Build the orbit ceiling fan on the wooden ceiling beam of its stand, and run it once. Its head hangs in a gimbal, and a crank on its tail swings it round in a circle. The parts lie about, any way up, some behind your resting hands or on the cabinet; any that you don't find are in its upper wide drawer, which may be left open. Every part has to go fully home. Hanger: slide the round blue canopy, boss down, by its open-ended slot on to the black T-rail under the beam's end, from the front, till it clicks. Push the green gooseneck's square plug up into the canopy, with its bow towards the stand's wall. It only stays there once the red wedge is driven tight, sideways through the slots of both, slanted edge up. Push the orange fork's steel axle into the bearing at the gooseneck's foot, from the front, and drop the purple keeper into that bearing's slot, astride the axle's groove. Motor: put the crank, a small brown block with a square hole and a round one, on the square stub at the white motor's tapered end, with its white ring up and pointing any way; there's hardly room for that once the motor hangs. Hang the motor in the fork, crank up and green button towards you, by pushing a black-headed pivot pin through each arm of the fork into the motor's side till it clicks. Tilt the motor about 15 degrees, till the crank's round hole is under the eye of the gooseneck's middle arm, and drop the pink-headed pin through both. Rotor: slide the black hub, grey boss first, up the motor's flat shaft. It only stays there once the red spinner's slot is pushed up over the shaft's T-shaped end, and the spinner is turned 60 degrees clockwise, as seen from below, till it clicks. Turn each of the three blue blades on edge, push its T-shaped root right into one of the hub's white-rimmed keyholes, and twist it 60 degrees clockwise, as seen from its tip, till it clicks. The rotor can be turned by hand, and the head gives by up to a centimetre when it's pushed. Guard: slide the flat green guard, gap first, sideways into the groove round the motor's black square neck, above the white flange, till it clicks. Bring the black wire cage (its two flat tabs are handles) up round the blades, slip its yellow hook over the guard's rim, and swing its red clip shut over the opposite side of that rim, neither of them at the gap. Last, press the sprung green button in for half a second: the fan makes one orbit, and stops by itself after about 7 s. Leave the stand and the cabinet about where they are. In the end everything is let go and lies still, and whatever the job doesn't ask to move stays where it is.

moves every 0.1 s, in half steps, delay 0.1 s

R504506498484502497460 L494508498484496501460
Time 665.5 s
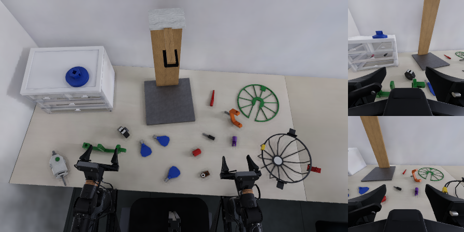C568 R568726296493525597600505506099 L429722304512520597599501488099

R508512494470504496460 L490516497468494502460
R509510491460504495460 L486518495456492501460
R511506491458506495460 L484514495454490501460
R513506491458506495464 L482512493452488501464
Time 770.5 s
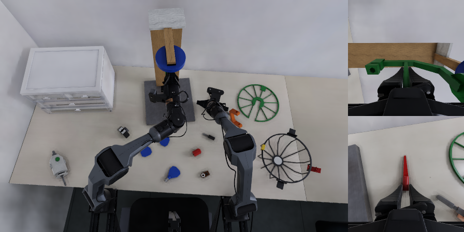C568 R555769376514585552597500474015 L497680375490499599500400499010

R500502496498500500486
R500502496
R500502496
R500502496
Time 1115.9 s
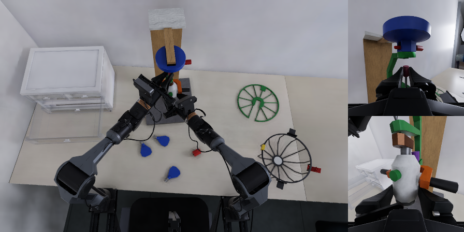C568 R497709359442519579581516556058 L498668362561478576577499437014

L500520498
L500514498
L500512500
L500512500
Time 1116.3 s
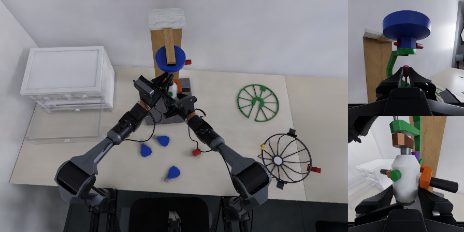C568 R497709359442519579581516556058 L498669362561477576577498437014

L500512500
L500512500
L500512500
L500512500
L500510500
L500510500
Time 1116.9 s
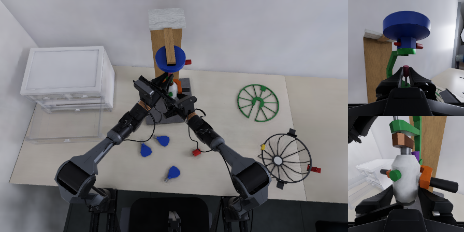C568 R497709359442519579581516556058 L498669361561476575577499437014

L500510502
L500510502
L500510502
L500510502
L498510500
L496512500
L496516500
L498522500
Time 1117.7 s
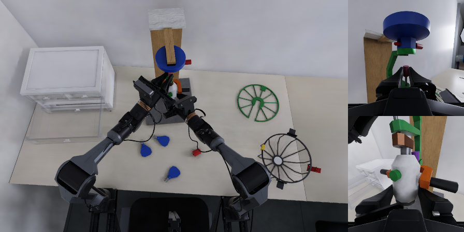C568 R497709359442519579581516556058 L498669361561476575577499437014

L500528500
L500532502494500504500
L500534504492500504500
L500534506492498506500
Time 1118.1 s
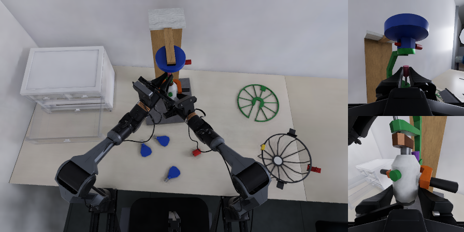C568 R497709359442519579581516556058 L497669361561474575577499436014

L500532506492498506500
L500532506492498506500
L500530506492500506500
L500522504492500504500
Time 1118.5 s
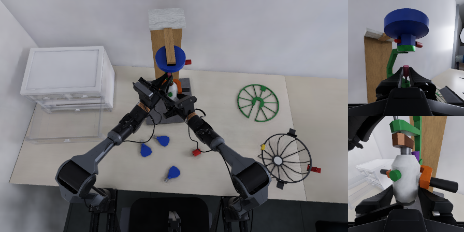C568 R497709359442519579581516556058 L497670361561475575577499436014

L500522504492500504500
L500522504494500504500
L500522504494500504500
L502522504492500504500
L502522504492500504500
L500522504494500504500
L500522504494500504500
L500522504494500504500
L502522504492500504500
L504520504490500507500
L506518502489500509500
L506518504487500509500
L504516504487500509500
L504520504489500509500
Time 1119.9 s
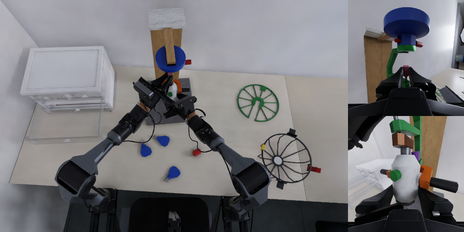C568 R497709359442519579581516556058 L498671361561477576577498437014

L504524502490500507500
L502522502492500506500
L502518502492500504500
L502516502494500504500
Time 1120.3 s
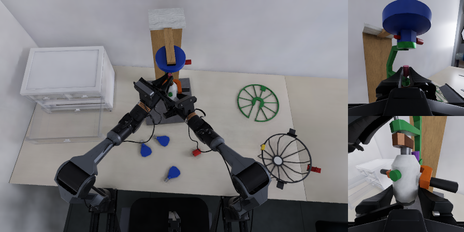C568 R497709359442519579581516556058 L498673361562481576577498437014

hold
L502494500
L500494500
L500494500
L502494500
L502494500
L500494500
L500494500
L502494500
L502494500
L500500500
L500506500
L500510500
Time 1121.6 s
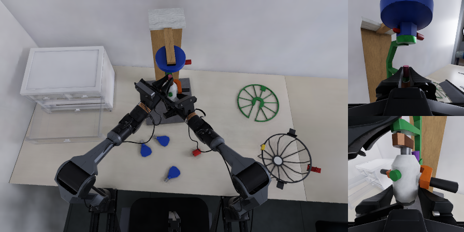C568 R497709359442520579581516556058 L498675361562483576577498437014

L502512500
L502512500
L502512500
L502512500
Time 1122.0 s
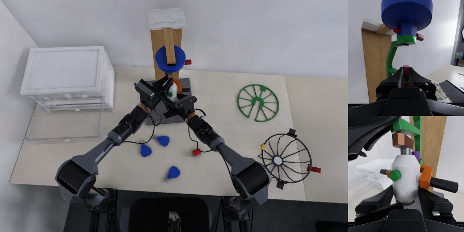C568 R497709359442520579581516556058 L498675361562481576577498436014

L502512500
L502512500
L502510500
L502510500
L502510500
L502510500
L502510500
L502510500
L502510500
L502510500
L502510500
L502508500
R500498500500500500516 L502510500498500502490
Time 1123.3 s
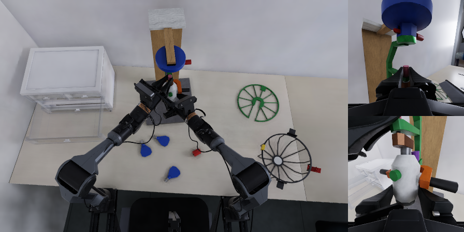C568 R497709359442520579581516556058 L498675361562481576577498437014

R500498500500500500516 L502510500
R500508500496500498509 L502510500
R502516502496500496500 L500510500
R502516502496502496500 L500510500
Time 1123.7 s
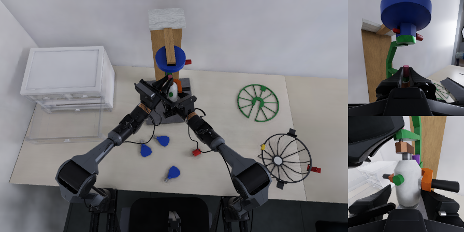C568 R496707359441517579581518556073 L498675361562481576577499437014

R502516502496500494500 L500508500
R502516502498500494500 L500506500
R502518502498500494500 L498506500498500500490
R510516493498500494500 L498506502498500500515
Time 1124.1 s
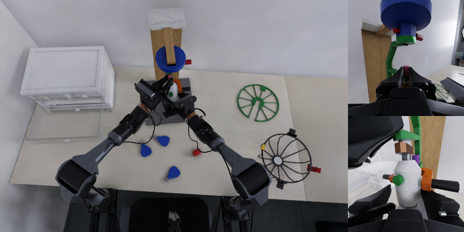C568 R496707359441517579581518556073 L498675361562481576577499437014

R515514485498500492500 L498506500498500500515
R526512470496500492500 L498504500498500500511
R531510456496500492500 L500490502
R535516452499498488500 L492490495
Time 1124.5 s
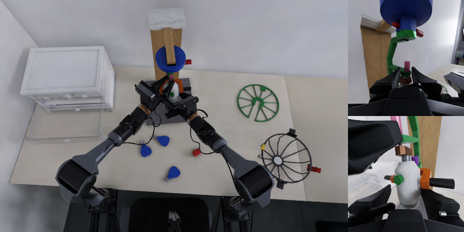C568 R499705357442516580581518555073 L498678361562483576577499437027

R537520456501498484500 L481492487
R540532471508498473500 L470488472504500496500
R543544483512498465500 L463472458508500494500
R546580491509498453500 L469476446507502492527
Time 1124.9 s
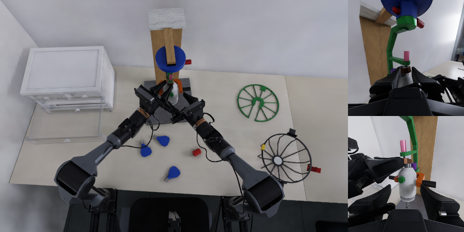C568 R505699351441510580581510558073 L496685358563490577578498437027

R546604493505498448500 L478480437507504490527
R542604493503496448500 L496494438503506490514
R538598492501496452500 L510504441500508492500
R533592490499498456500 L517506447498506492500
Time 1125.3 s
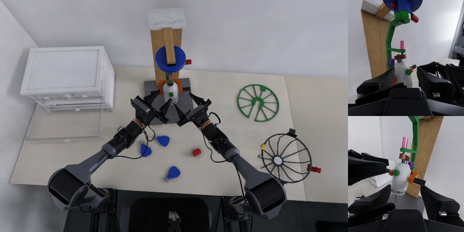C568 R511703351442511581579483559073 L494693347565495576576495435054

R531592490498498460500 L519510453498506494500
R531592488496498460500 L523512456500506496500
R533592488496498460500 L528514460500508496500
R525586488490498469500 L518494475504506494500
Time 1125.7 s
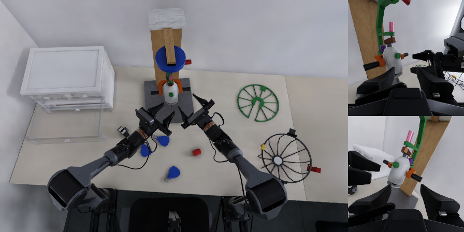C568 R515705350443511581575467558073 L497702340568503573573492432054

R525586488490498469500 L525500482502506496500
R527586486492498466500 L533512482500506498500
R531592484496498462500 L543526477498508500500
R525586484490498469500 L531508486500506498500
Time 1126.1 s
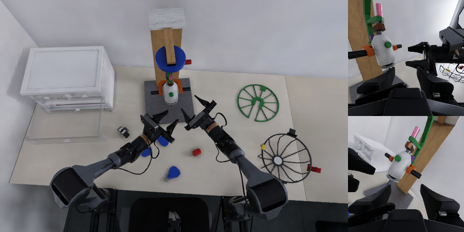C568 R518708350442513581569455556073 L502710334571509570570491429054

R525586484490498469500 L531508486502506500500
R527586482490498467500 L535514482500508500500
R531590480494498462500 L543528477498510502500
R525586482490498471500 L533512486502506500500
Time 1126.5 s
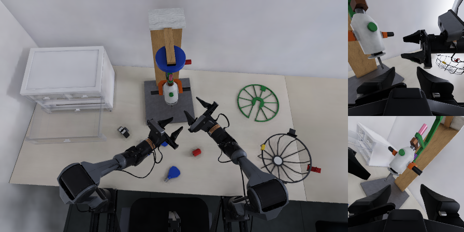C568 R521711348442515580560441554073 L507721329574519564567492426054

R525586482490498471469 L531512484502506500500
R527586480490498469469 L533516478502508500500
R531592476492496464483 L536528472500510502500
R525588478488498471500 L529512482502506500500
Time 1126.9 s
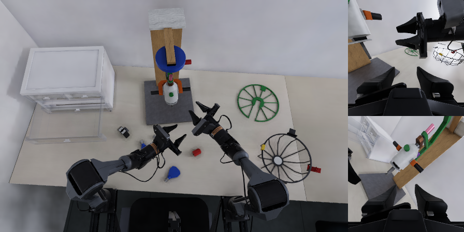C568 R524714347442516580551431551043 L512730323576527559563493423054

R525586476490496471500 L529512480502506500500
R527586476490496469500 L531518476500508502500
R528588472492496464500 L534530468500510504500
R523584477488498471500 L527514478502506500500
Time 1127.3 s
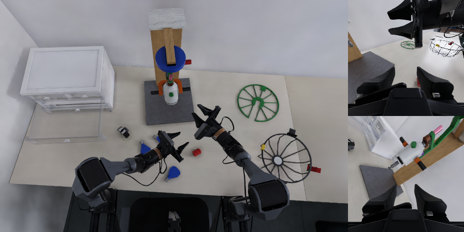C568 R526716345441517579543423548043 L514738318577533555560494420054

R522584475488496471500 L525514476502506500500
R526584470490496471500 L526520474502508502500
R528588466492494466500 L530530466500510504500
R522582471488496473500 L525516478502506500500
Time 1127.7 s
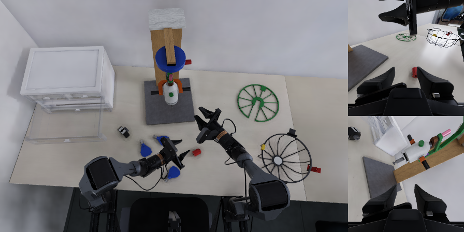C568 R529719343441519578530415543043 L517749310576543548555496417054

R520580471488496473500 L523516477502506500500
R522582467490496471500 L522520471502508502500
R526586462492494466500 L524530462502510506500
R522582467488496473500 L522516475502508502500
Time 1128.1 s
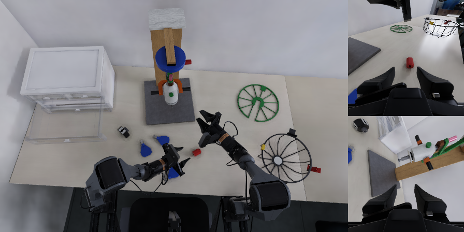C568 R531722340440521577518409538043 L518758303575550543550498414054

R524584460492492468500 L520494493504504496500
R525588452496488462500 L518478507505500490500
R527590444497486458500 L519474511505498490500
R523588444496486462500 L519472511505498490500
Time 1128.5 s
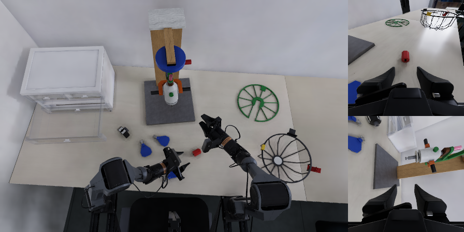C568 R534726336438523575501405530043 L517761301574553541549499413054

R519582449494490466500 L519470511505498488500
R514572461489494477500 L519470513505500488500
R512570465487496481500 L519470513505500488500
R512568465485496483500 L521470513505500488500
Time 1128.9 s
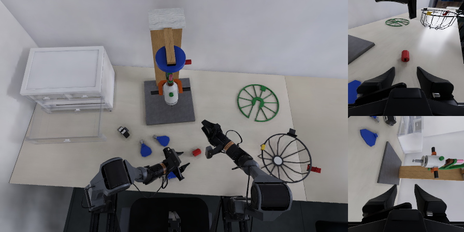C568 R535728332437524573489403522043 L517761301574553541549499413054

R512570461485496481500 L521470513505500488500
R512572461485496481500 L521468513505500488500
R512570461485496481500 L521468513507500488500
R512568461485496481500 L521468513505498488500
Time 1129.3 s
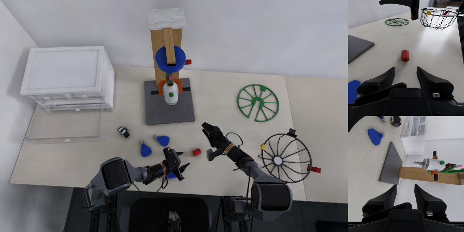C568 R536730330436525572483403518043 L517762300574553541549499413054

R510566465483498485500 L521468513505498488500
R510564471481500489500 L521468513505498488500
R508560475479502491500 L519468513505498488500
R509562477477502491500 L521468513505498488500
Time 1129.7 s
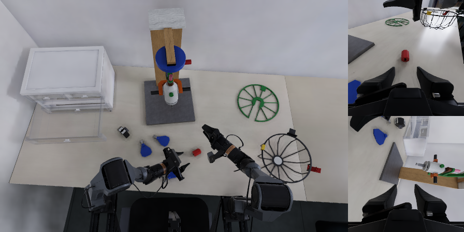C568 R536730328435525572478403514043 L517762301574553541549499413054

R508564475475502492500 L521468513505500488500
R508564475476502494500 L521468513505500488500
R509562477476502494500 L521468513505500488500
R509562477476504494500 L519468513505498488500
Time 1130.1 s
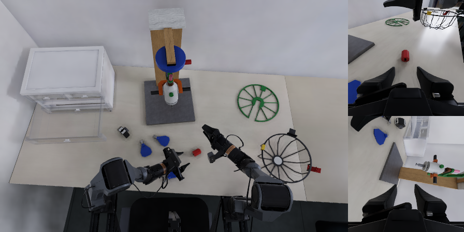C568 R536730328435525572478403513043 L517762301574553541549499413054

R507564478476504494500 L519468513505498488500
R507564478476504494500 L519468513505498488500
R507562478476504494500 L521468513505500488500
R507562478474504494500 L521468513505500488500
